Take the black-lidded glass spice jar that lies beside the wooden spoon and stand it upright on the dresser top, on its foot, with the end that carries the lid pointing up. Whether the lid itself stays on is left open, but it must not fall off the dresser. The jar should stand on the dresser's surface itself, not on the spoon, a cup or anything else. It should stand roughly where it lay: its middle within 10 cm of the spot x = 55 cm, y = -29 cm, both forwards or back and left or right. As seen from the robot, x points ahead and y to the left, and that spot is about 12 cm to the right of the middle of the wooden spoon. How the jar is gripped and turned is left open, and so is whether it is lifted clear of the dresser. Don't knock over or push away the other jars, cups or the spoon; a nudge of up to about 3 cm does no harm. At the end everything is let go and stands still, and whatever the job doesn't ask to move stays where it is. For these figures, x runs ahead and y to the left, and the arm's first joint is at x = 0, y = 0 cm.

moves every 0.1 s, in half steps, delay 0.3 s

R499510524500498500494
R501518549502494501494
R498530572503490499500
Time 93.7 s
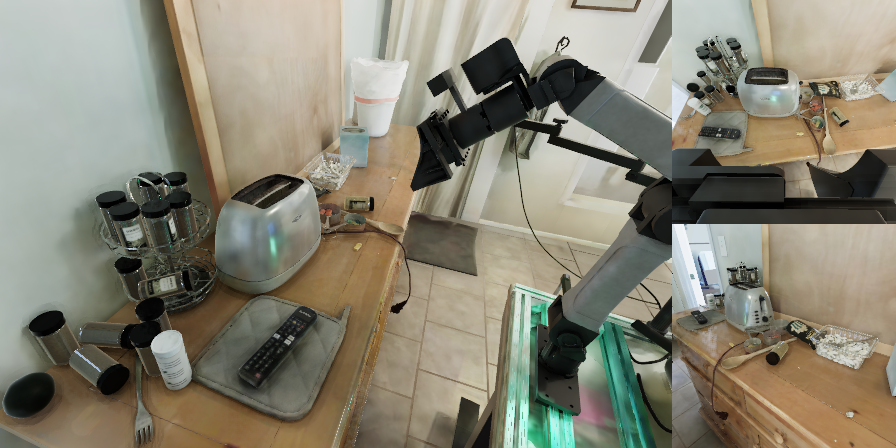C533 R542567389431564534545501589073

R495544580502486496500
R486554575500480496500
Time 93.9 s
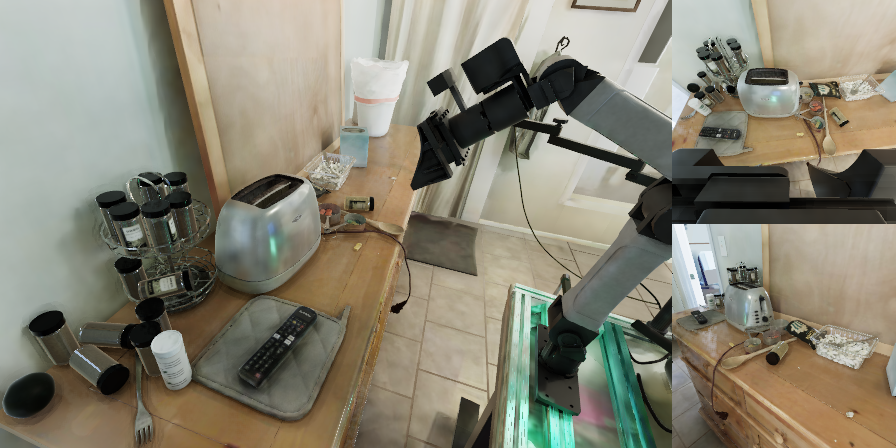C533 R542566391430563534545501589067

R482562574498476495500
R482564574500476496500
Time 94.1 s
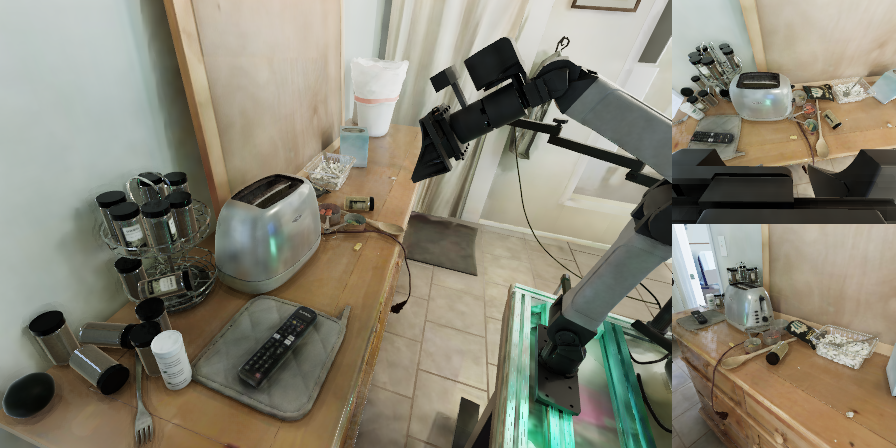C533 R544566398430561536546501589067

R482560574500476496500
R482560574501476498500
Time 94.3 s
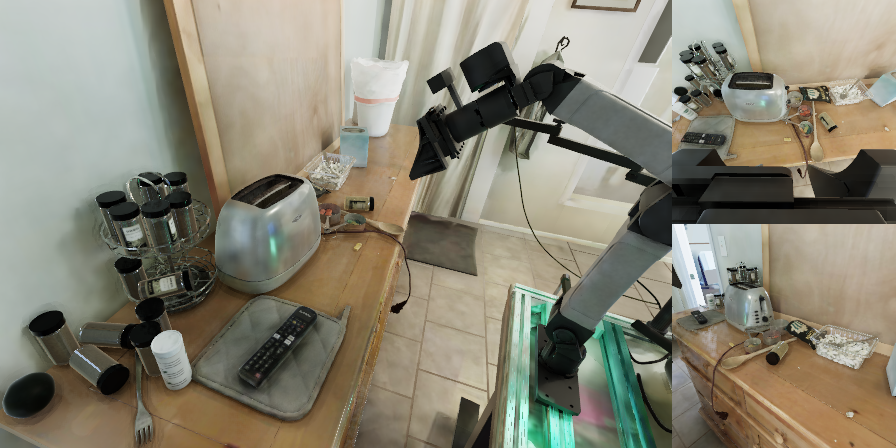C533 R544569405429561535544500590067

R484560574501476498500
R486556575501476498500
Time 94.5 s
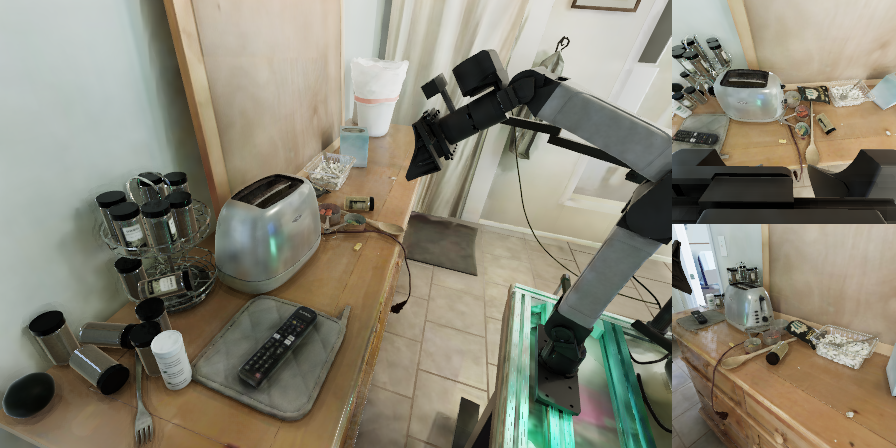C533 R544572411428561533541500591067

R487556574501476498500
R486554575502476501500
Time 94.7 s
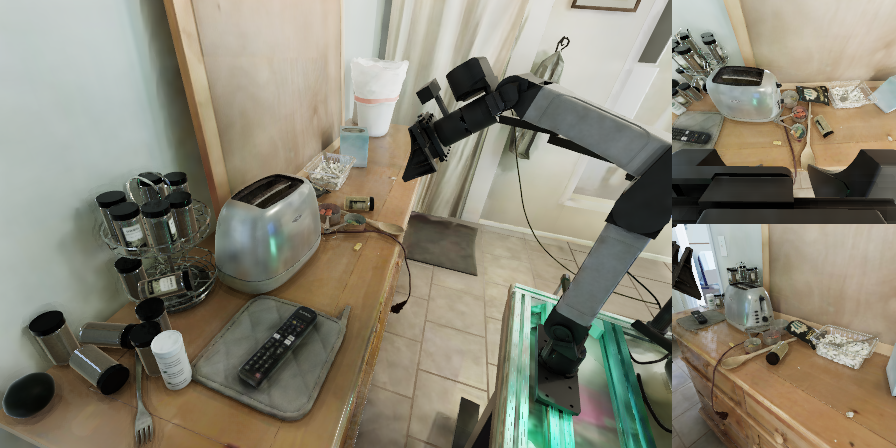C533 R543576418427562531538499592067

R486548575504476502500
R488548576505478503500
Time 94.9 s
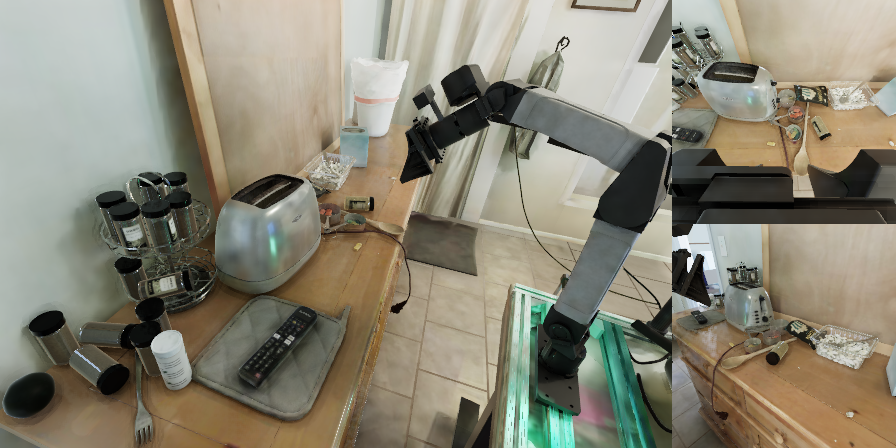C533 R543580424427562528535499594067

R488548576505478503500
R489552573504478502500
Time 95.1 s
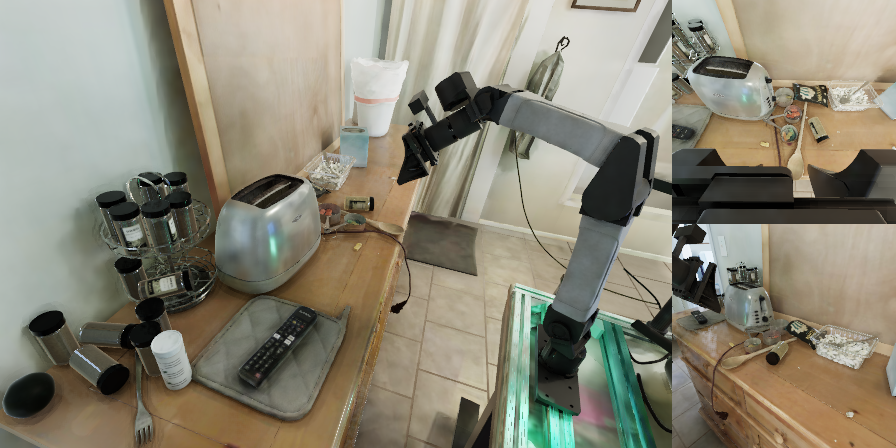C533 R543584431426562525531499595067

R491556573504478502500
R491560573502476501500
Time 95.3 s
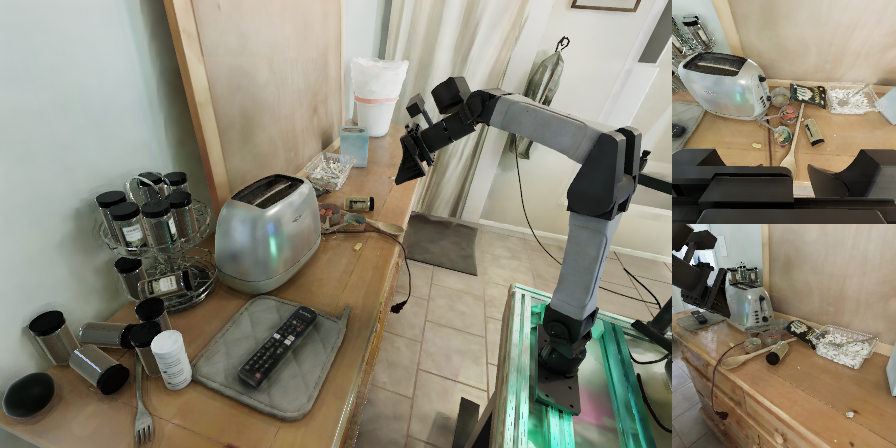C533 R543587437425562523528498596067

R491562569502476501500
R493550543500482500500
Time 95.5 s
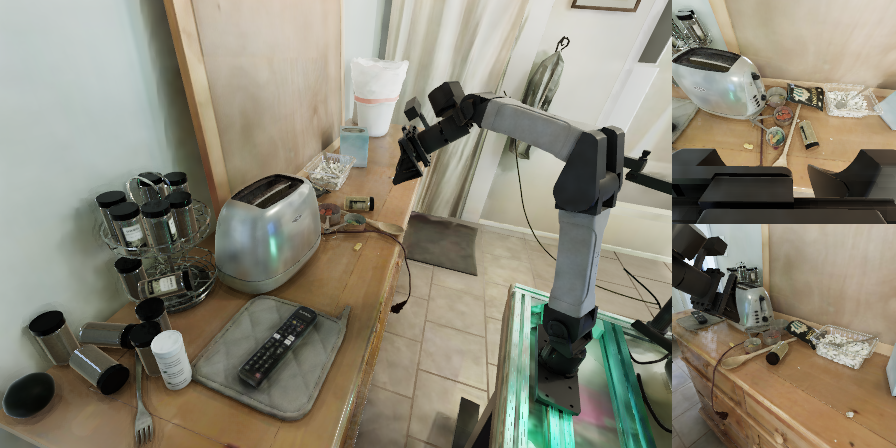C533 R543590443424561521524496597067

R497552530496484498500
R498548523495484497500
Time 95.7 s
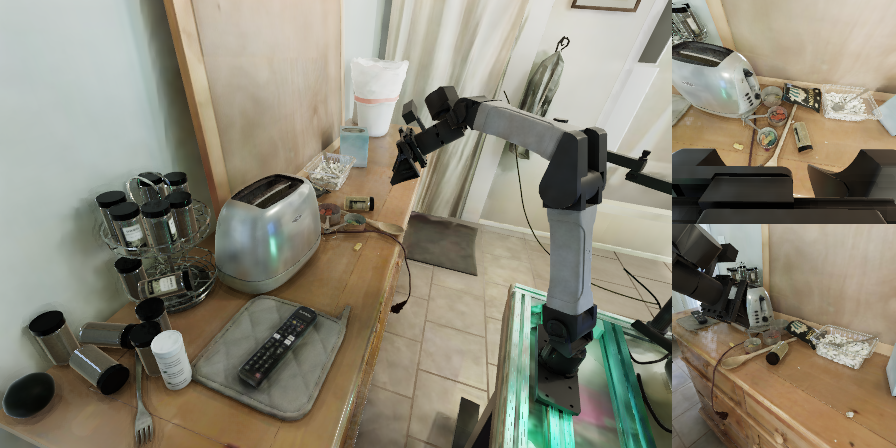C533 R542593451422560520520494598067

R497548530496484498500
R500554522493486497500
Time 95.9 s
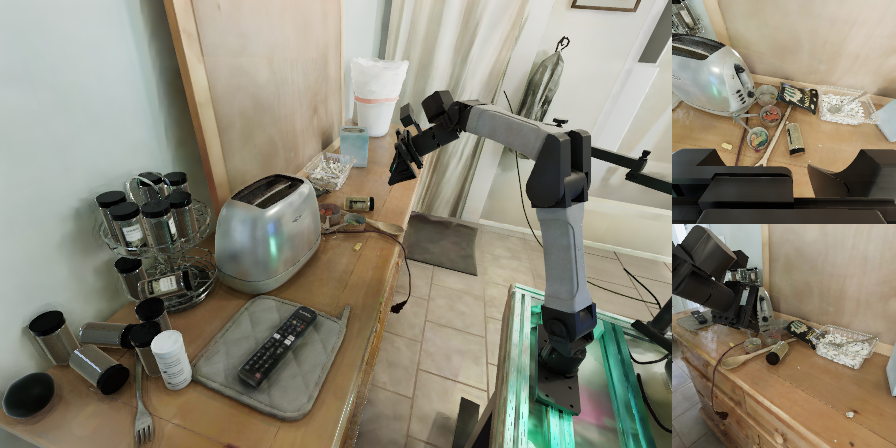C533 R542596456422559518517493598067

R505556513488490497500
R502550510488490497500
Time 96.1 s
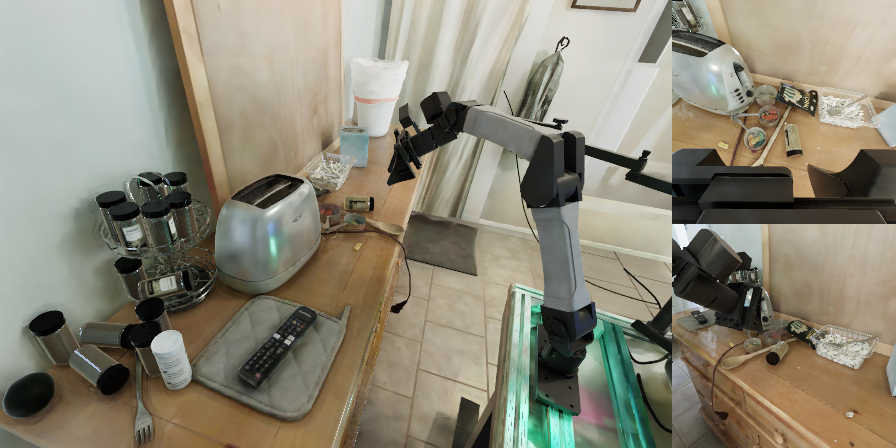C533 R541596458421558517514491599067

R501544507490490497500
R500542504490492497500
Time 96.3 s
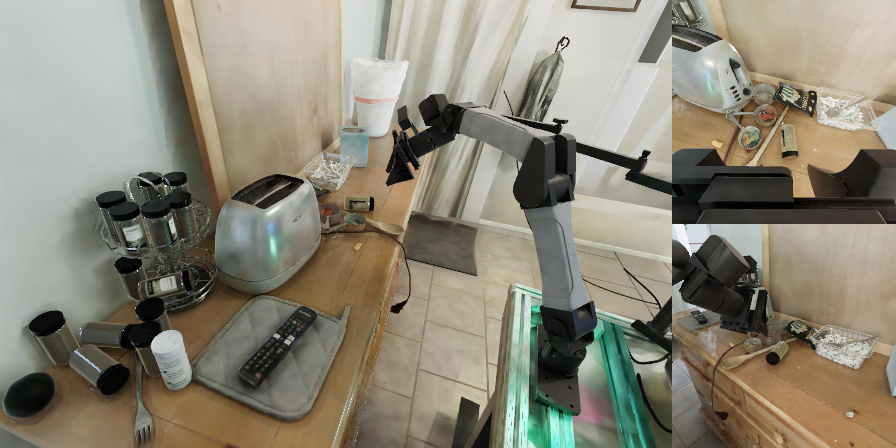C533 R541599461420558516512490599067

R503544504490492497500
R503546504490494497500
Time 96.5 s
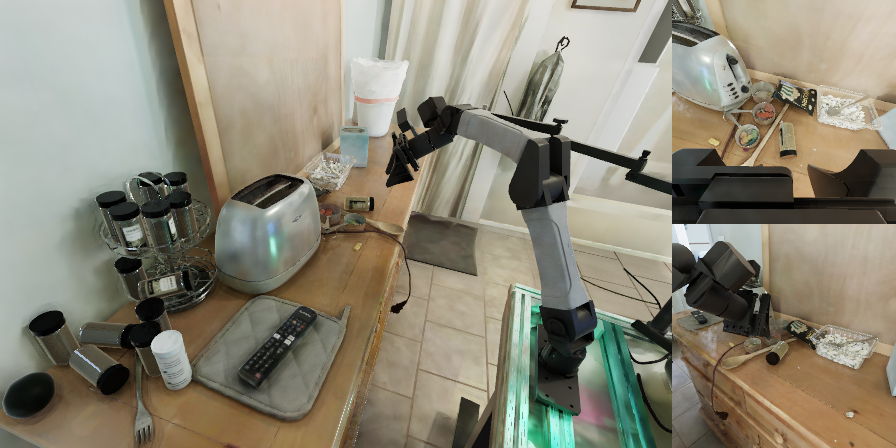C533 R541600463420558514510490599067

R504546506490494497500
R504544502490494497500
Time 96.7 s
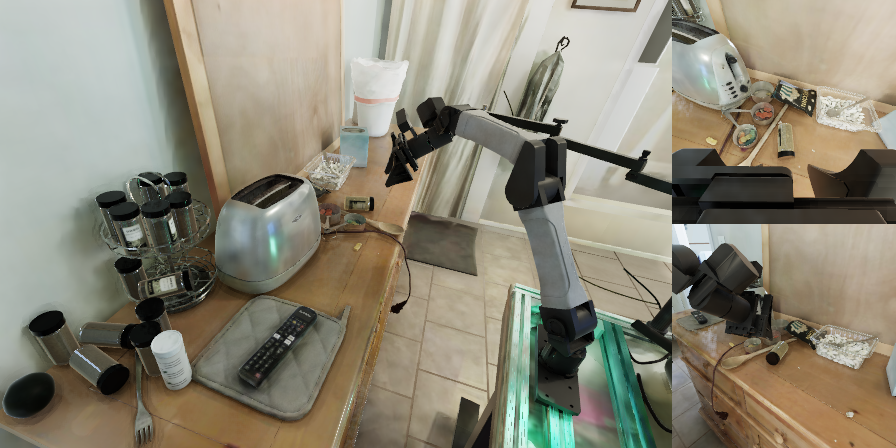C533 R541601464420558514509489599067

R501538498490494497500
R503536495488496497500
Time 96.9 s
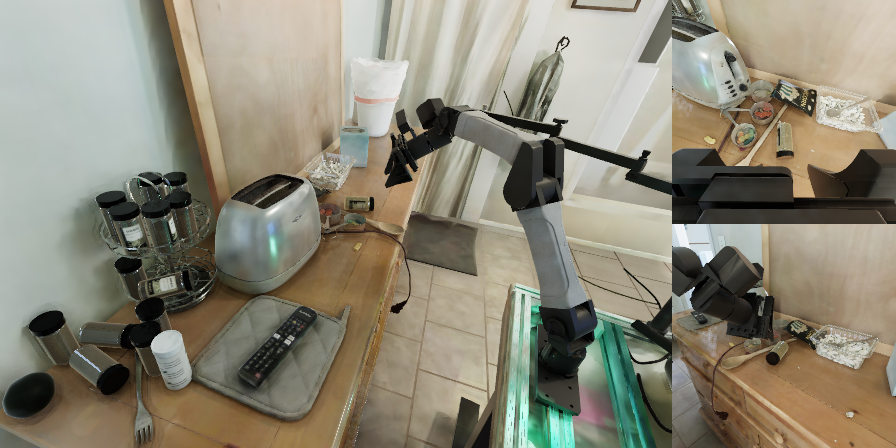C533 R541602465420558513508489599067

R501532494490496497500
R501534494488496497500
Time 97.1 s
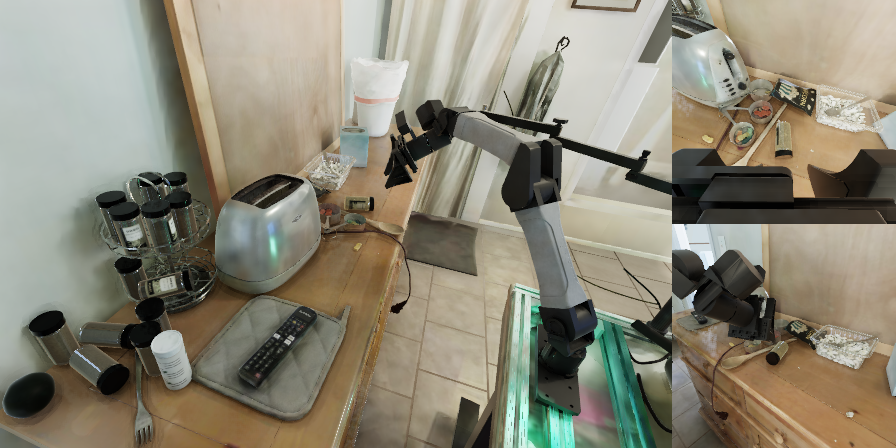C533 R541603466420558513508489599067

R502534492488496497500
R502532492490498497500
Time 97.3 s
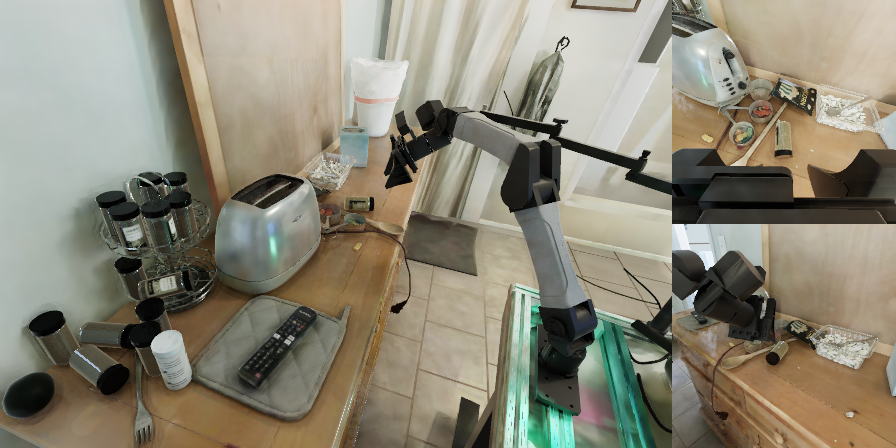C533 R541603466420558512507489599067

R503522493492500498500
R503512495
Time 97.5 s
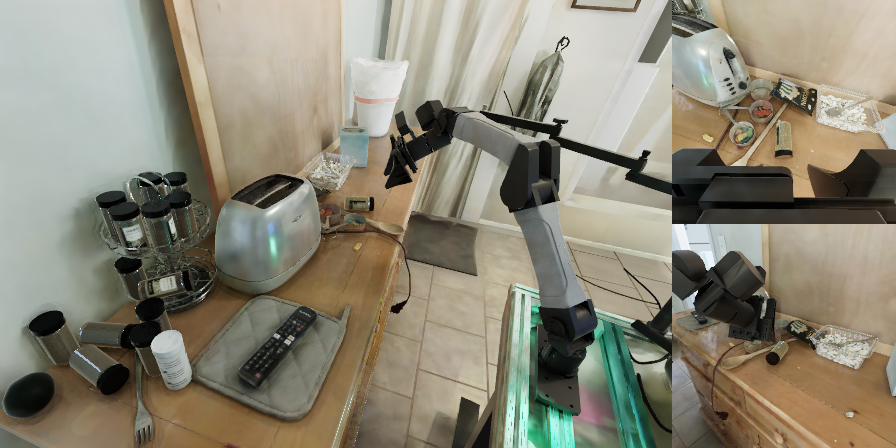C533 R541603466420558511507490599067

hold
hold
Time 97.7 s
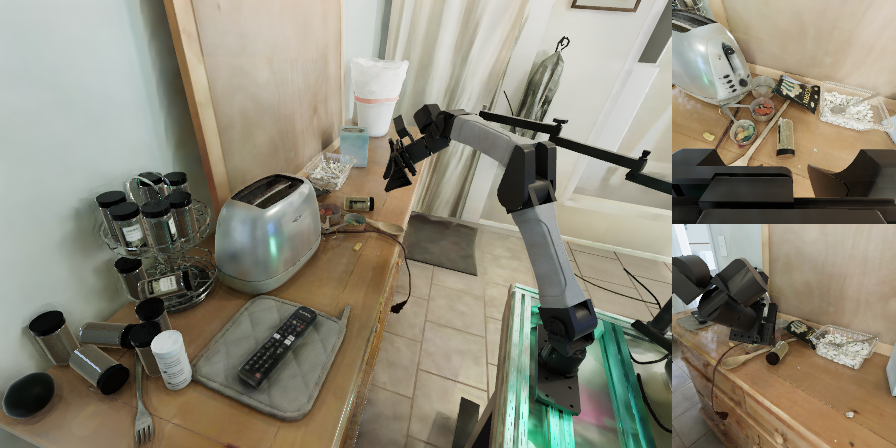C533 R541606465420559509506492600067

hold
R499494502
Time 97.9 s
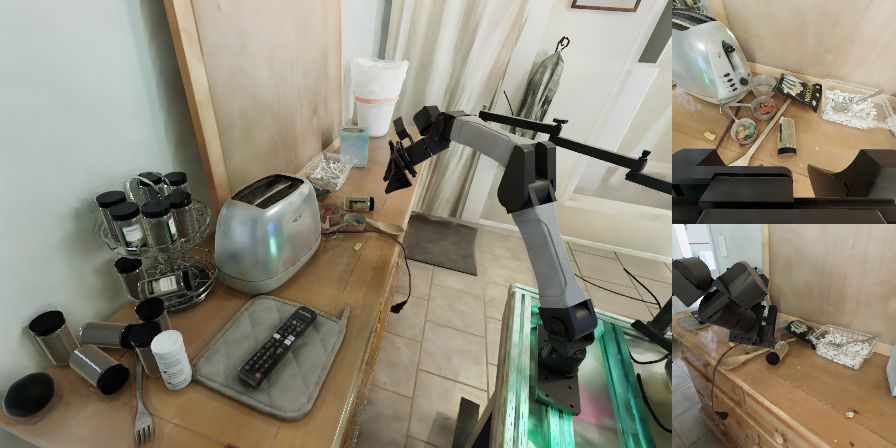C533 R542607465420560508506494600067

R499492502
R498492504
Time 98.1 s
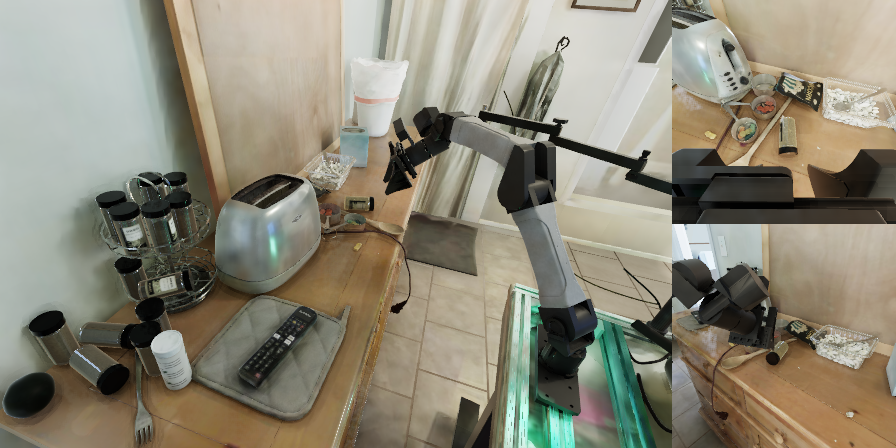C533 R542608465420560508506495600067

R498492504
R499492502
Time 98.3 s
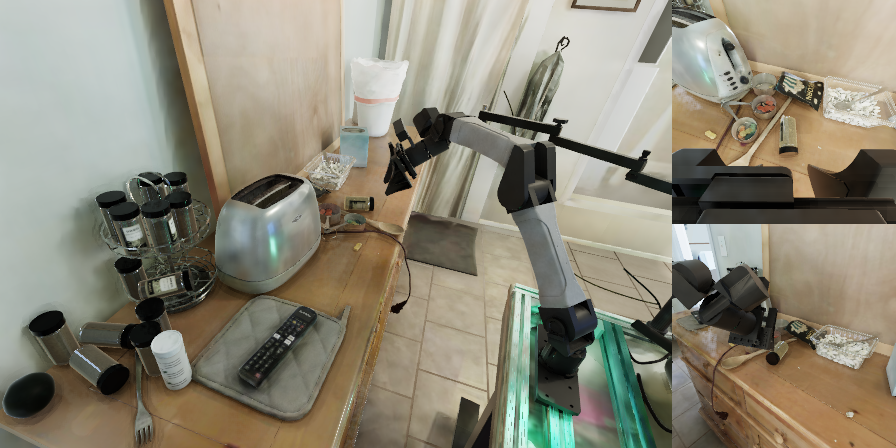C533 R542608465420560508506495600067

R499492502
R499492502
R500494500
R500494500
R500494500
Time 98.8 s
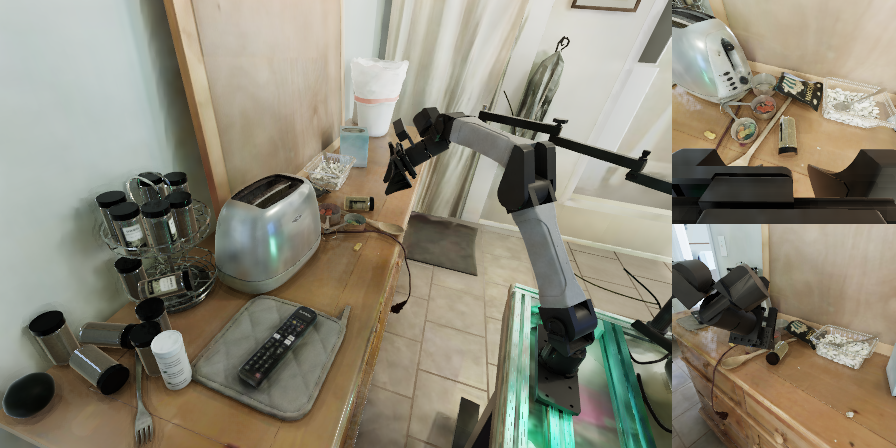C533 R542608465420560508506494600067

R500494500
R500494500
R500494500
R500494500
R478514505
R455532511
R445544518
R434564517
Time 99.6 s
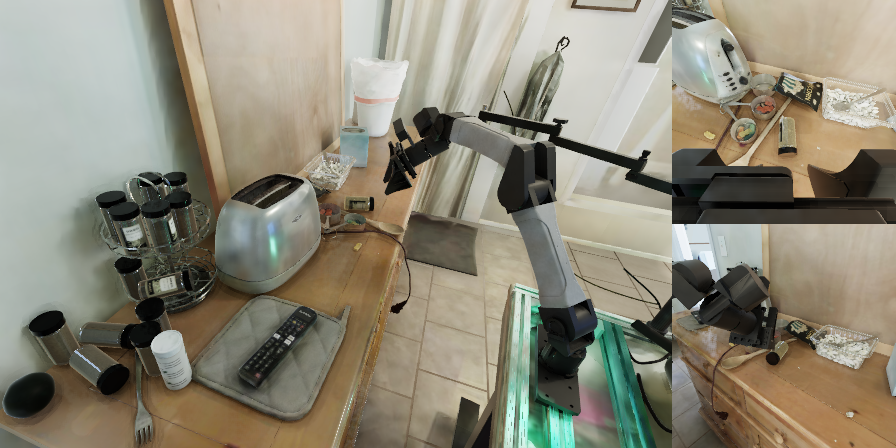C533 R541608465420560508506494600067

R439578520
R450580520496500494500
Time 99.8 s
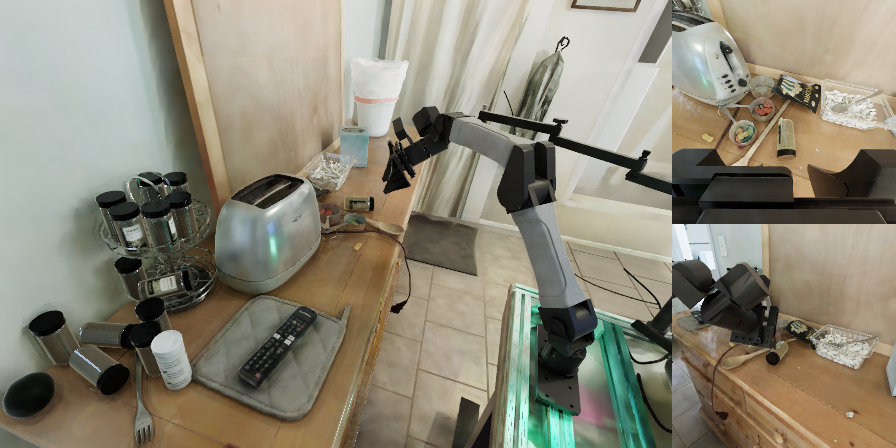C533 R540607466419558509507493600067

R463568522498502495500
R470554521
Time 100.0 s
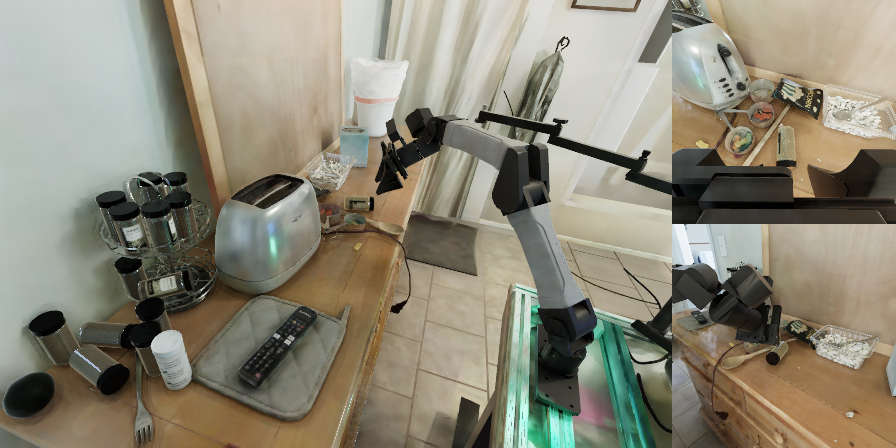C533 R534609466419557509505493600067

R475548515
R476544513
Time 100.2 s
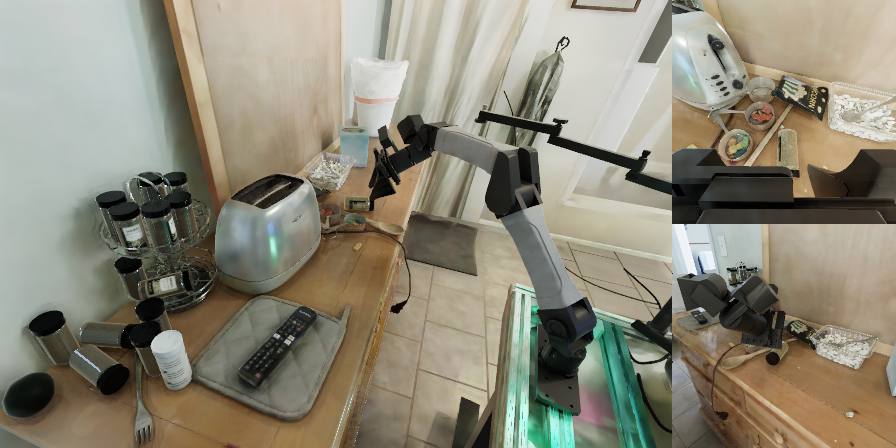C533 R531614467419558507505494600067

R477548511
R480550510
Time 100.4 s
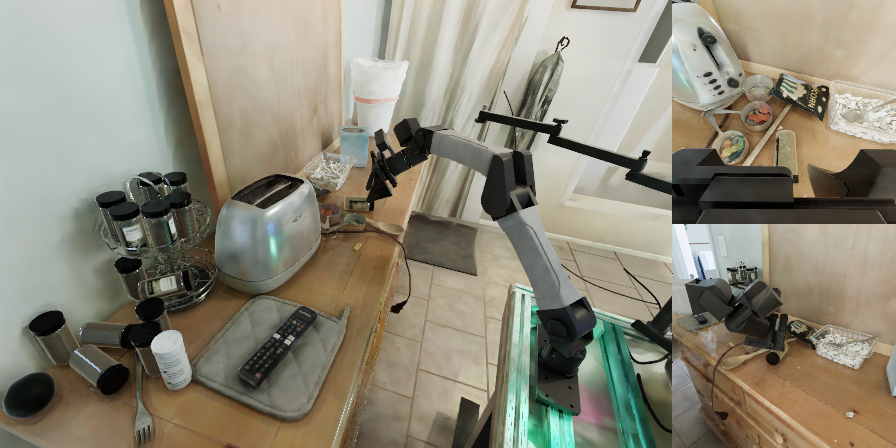C533 R529616467419558508505494600067

R480552508498502495500
R480550508498502495500
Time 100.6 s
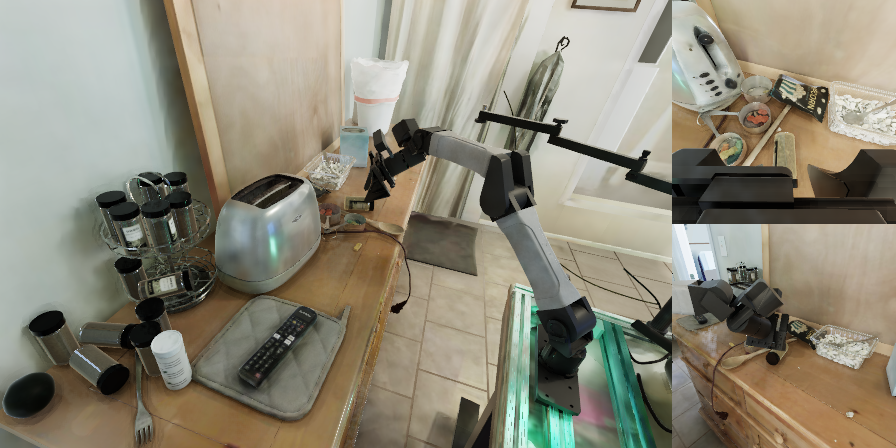C533 R528617468419558508505493600067

R483548507
R487546505498500495500
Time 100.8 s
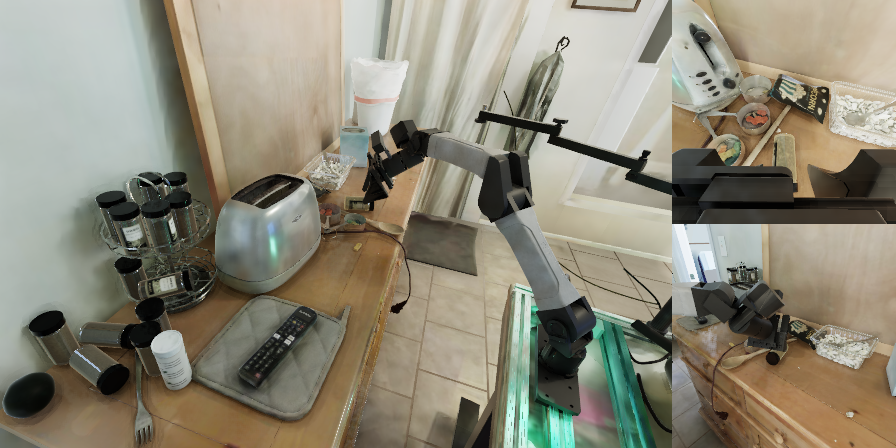C533 R527618468419558508505493600067

R491544505498500495500
R493542505496500494500
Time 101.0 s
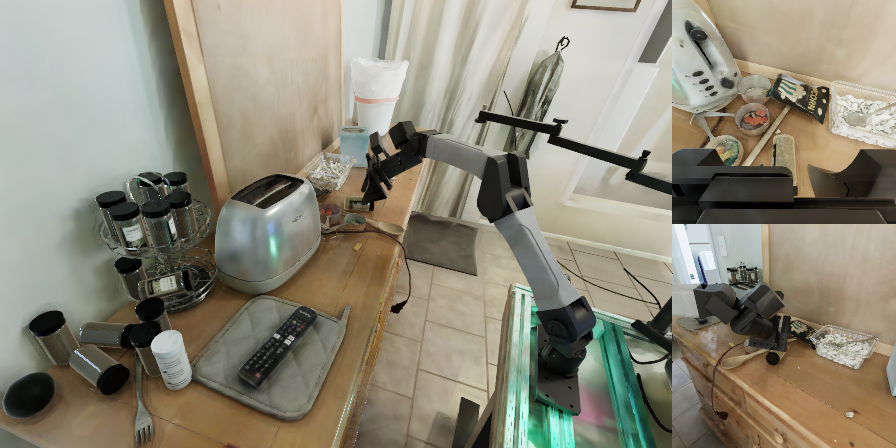C533 R526618469419558509505493600067

R494542504496502494500
R494542504496502494500
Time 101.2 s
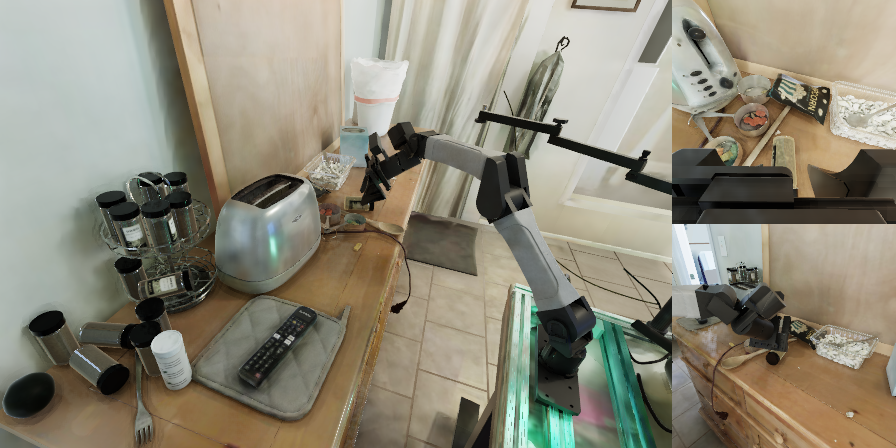C533 R525619469419557509505492600067

R496538498495500493500
R497530496495500496500
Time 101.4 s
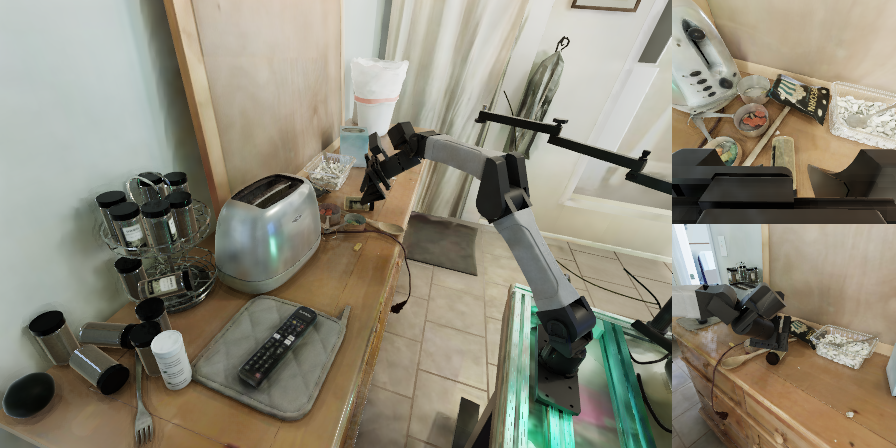C533 R525619469418557509505492600067

R499518497
hold
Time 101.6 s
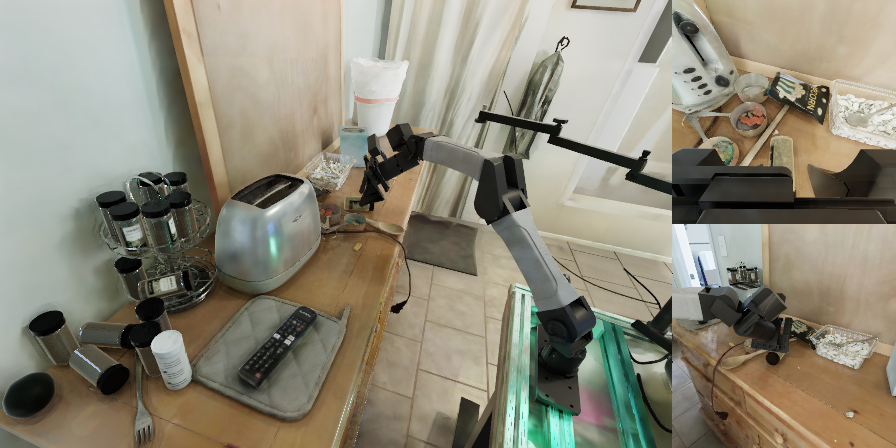C533 R525621470419558509506492600067

R503494499
R503494499
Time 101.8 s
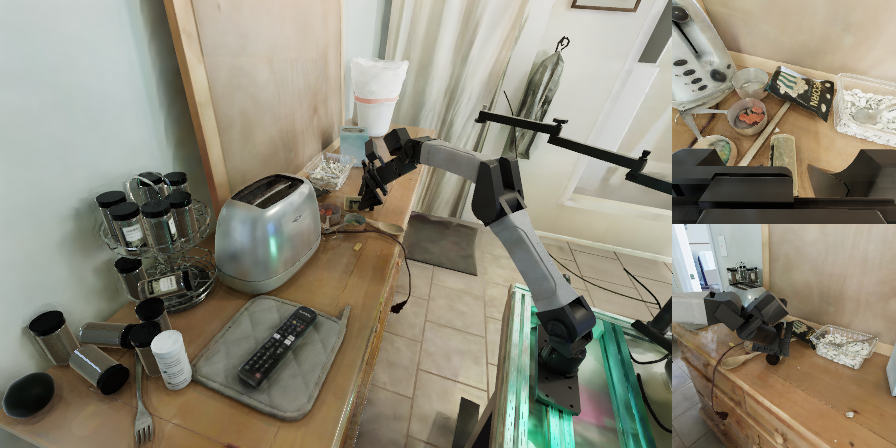C533 R524624469420559508506494600067

R503494499
R501494498
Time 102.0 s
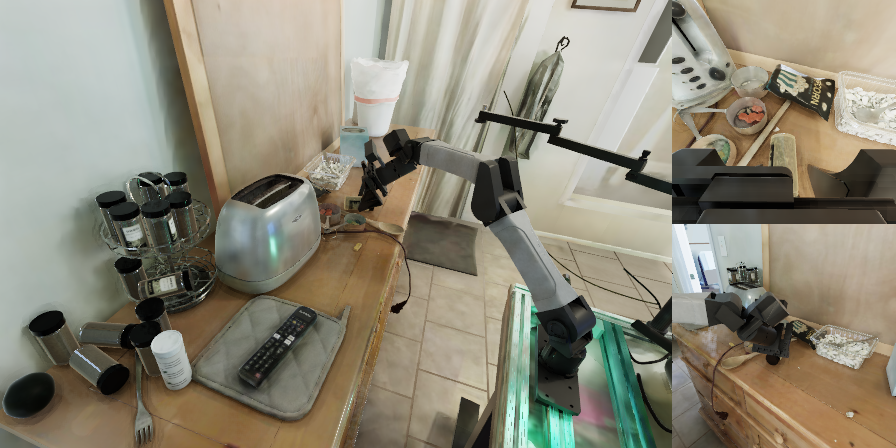C533 R524625469420560508506494600067

R503494499
R501494498
R501494498
R503492499
R500492500
R500490500
R500490500
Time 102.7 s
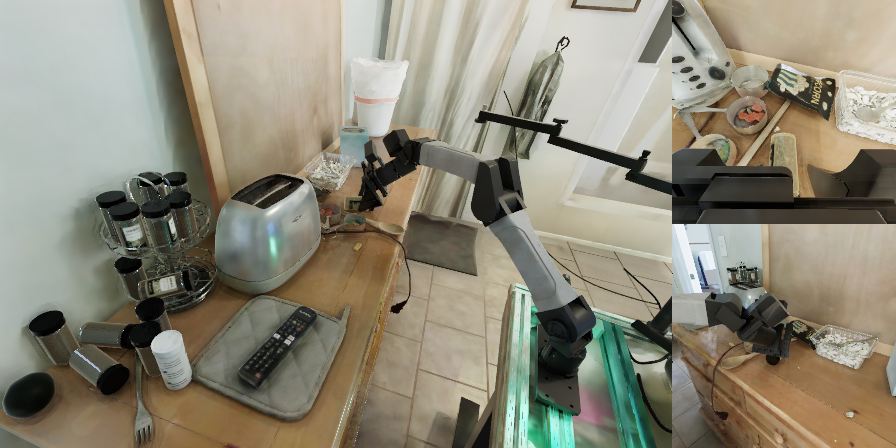C533 R524625469420560508506494600067

R500490500
R500490500
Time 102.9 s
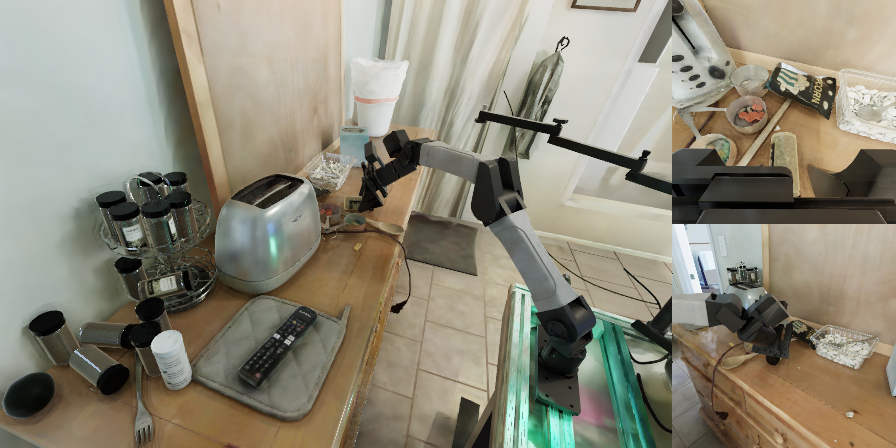C533 R524626469420560508506495600067

R500490500
R500490500
R500490500
R500494500
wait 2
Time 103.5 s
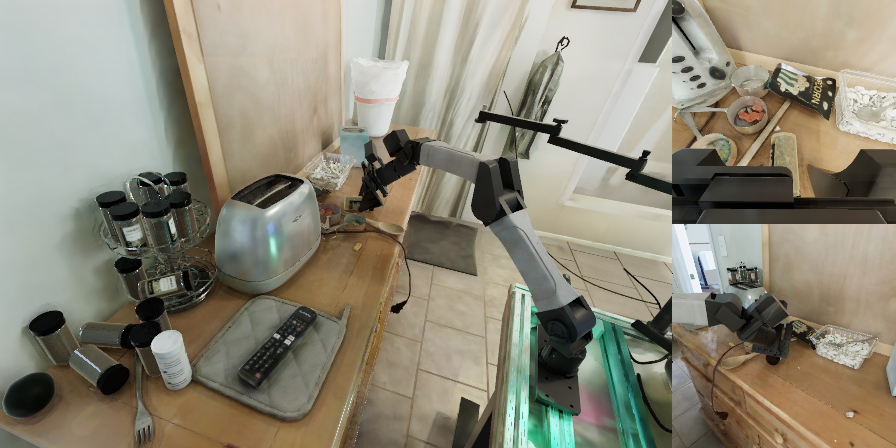C533 R524625469420560508506494600067

hold
hold
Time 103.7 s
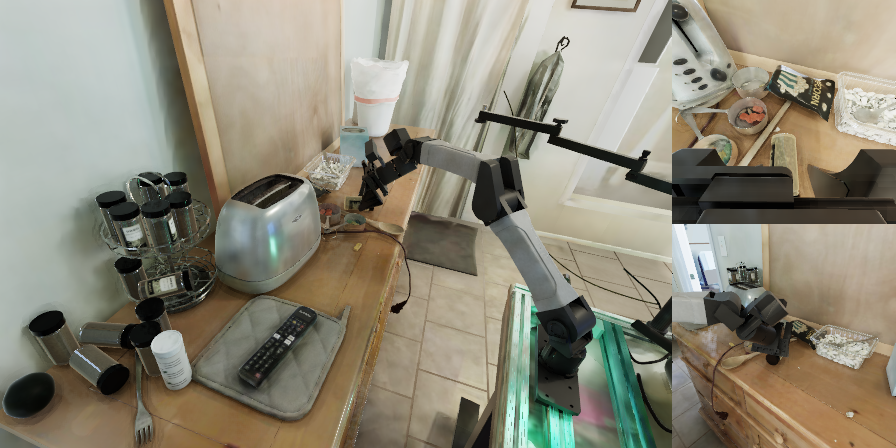C533 R524624469420560508506494600067

hold
R499502502500500500460
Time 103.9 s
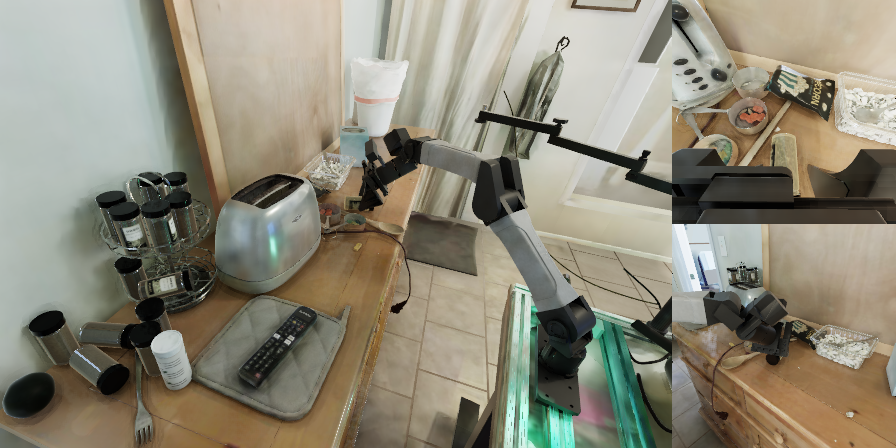C533 R524624469420560508506494600067

R499502502500500500460
R499502502500500500460
R499500502500500500462
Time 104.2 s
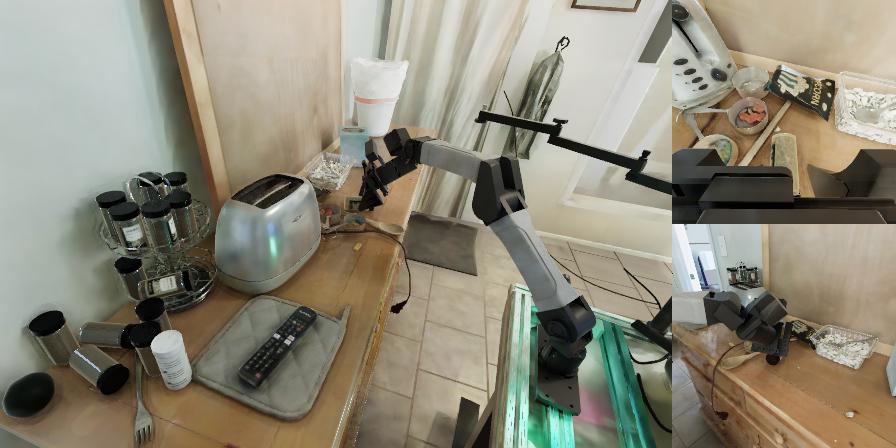C533 R524624469420560508506494600060

R499502502500500500463
R499500502500500500463
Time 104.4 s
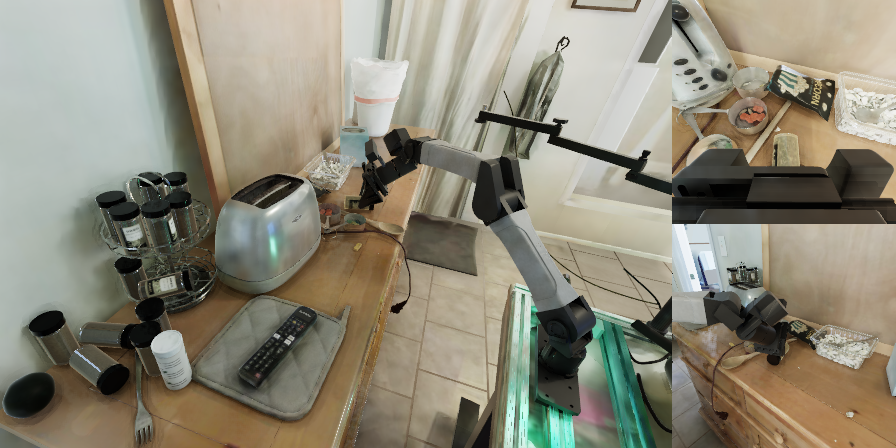C533 R524624469420560508506494600038

R503482499496506500490
R506466496492510503490
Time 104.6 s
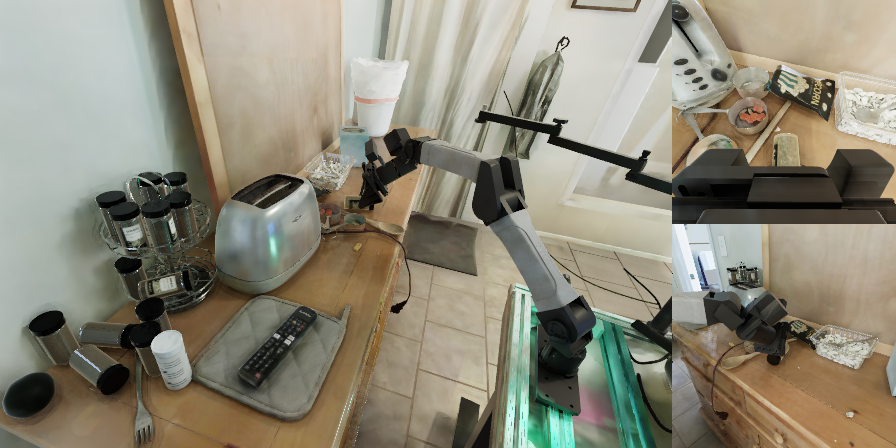C533 R524624469420560508506494600038

R519440487483518503490
R531424477477524502490
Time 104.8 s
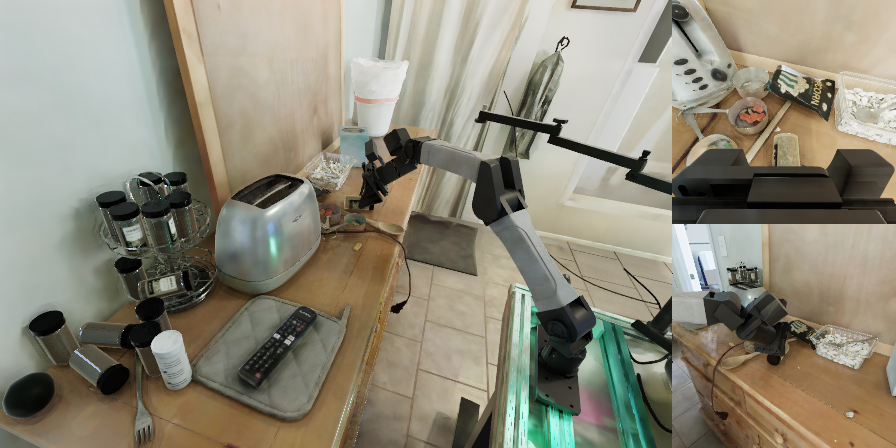C533 R525624469420560508506494600038

R549414464470530497490
R561408461469532496490
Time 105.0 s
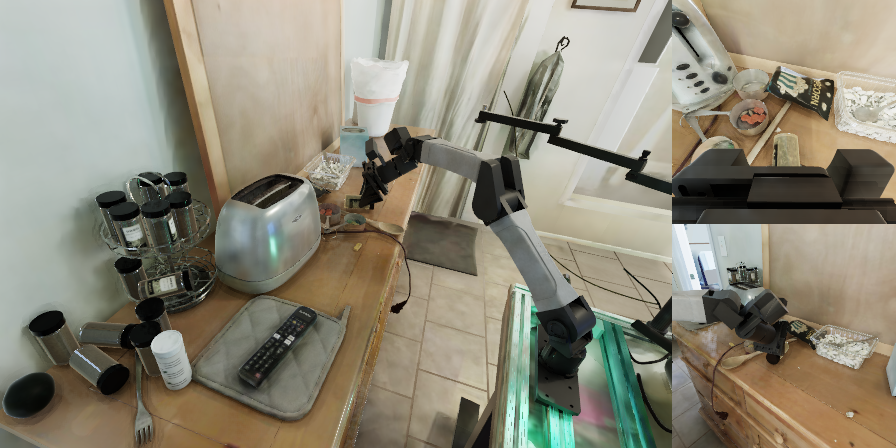C533 R525623468420560508508497600038

R551422467478526496490
R545444471473528496490
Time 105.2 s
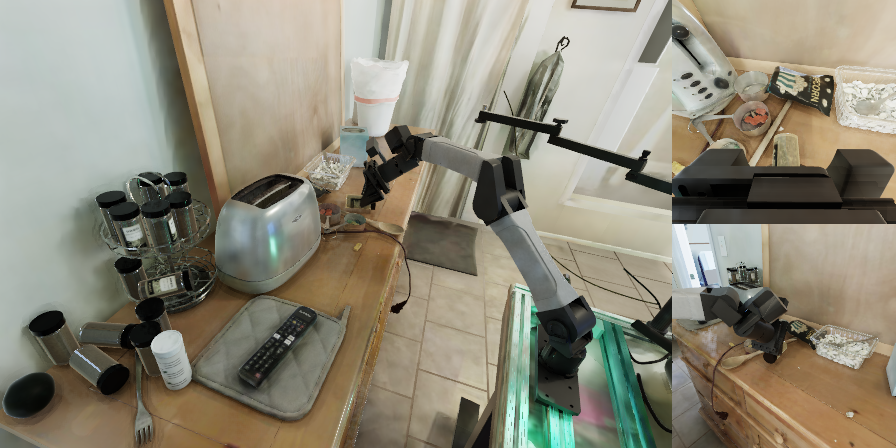C533 R526621466421561507513505599038

R542468469465530494490
R530484475453542497490
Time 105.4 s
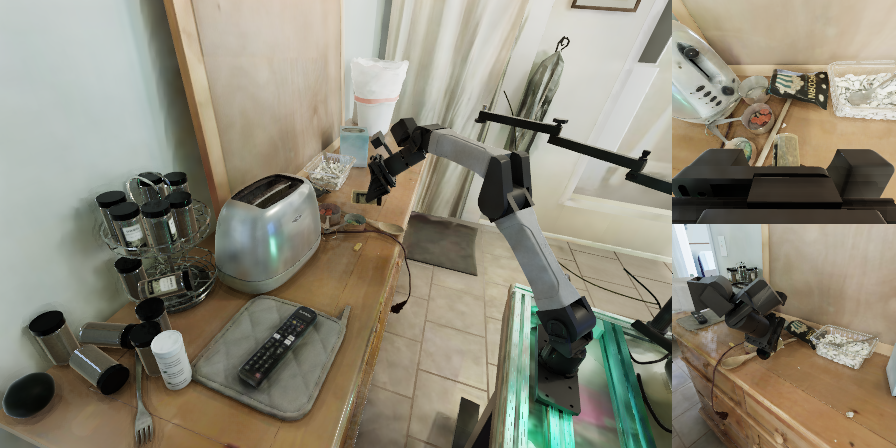C533 R530615463423563509520512597038

R521486484444554502490
R512486493432570507490
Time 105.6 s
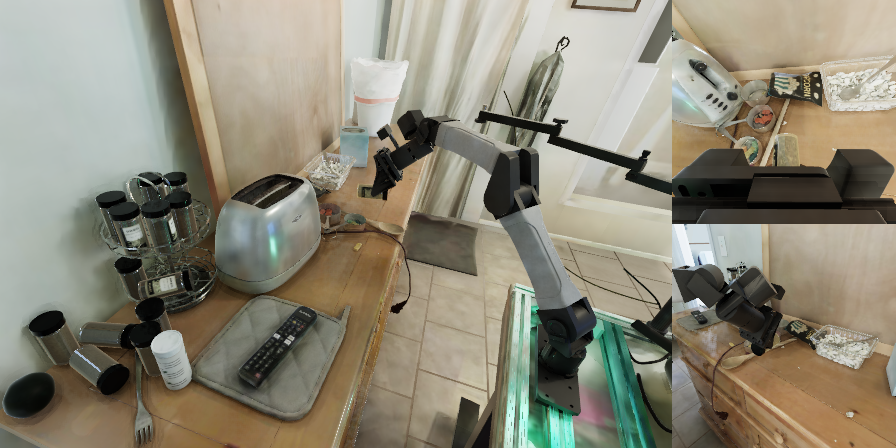C533 R534611462424564510527517595038

R507486499422580509490
R502492501408592511490
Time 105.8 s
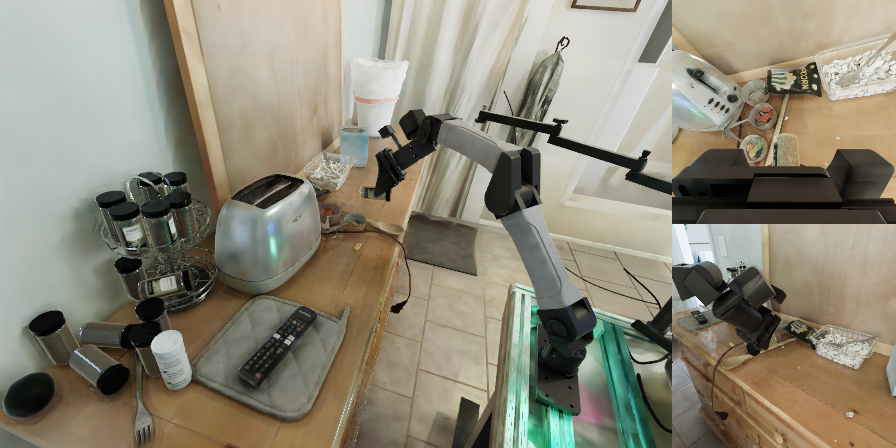C533 R535611460425566509536528589038

R499496502399600511490
R499512502387608510490
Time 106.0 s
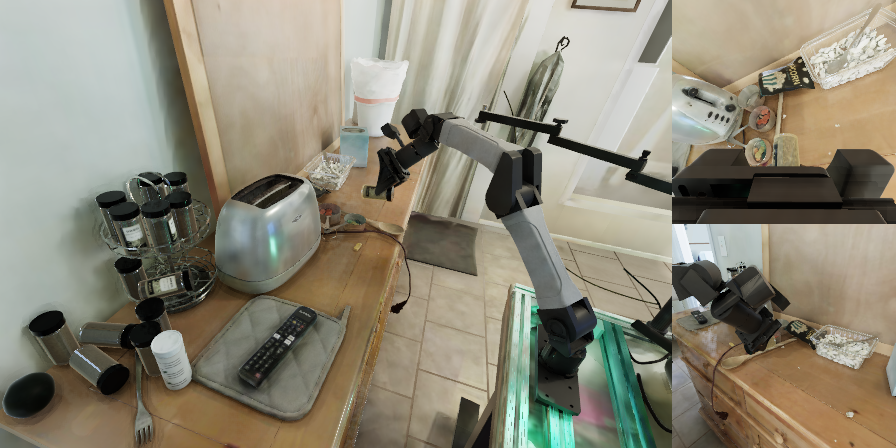C533 R537610459426567511549542577038

R499522502377610507490
R497528501370612506490
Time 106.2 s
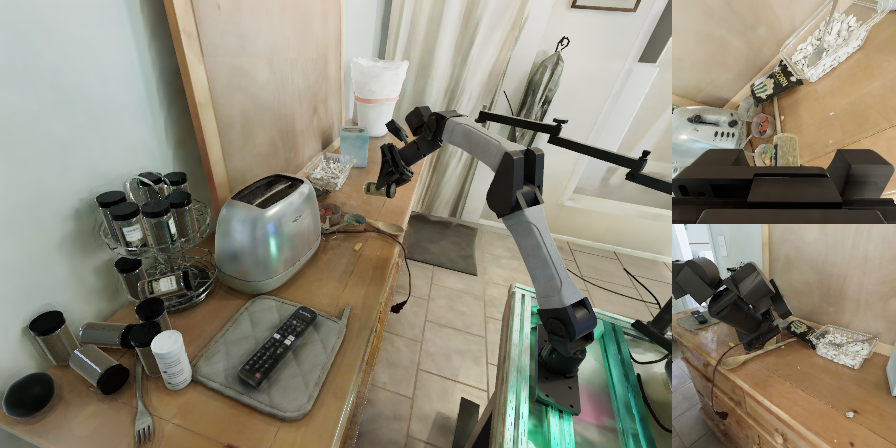C533 R537607459427567514562556555038

R497532501367614505490
R498528499370610502490
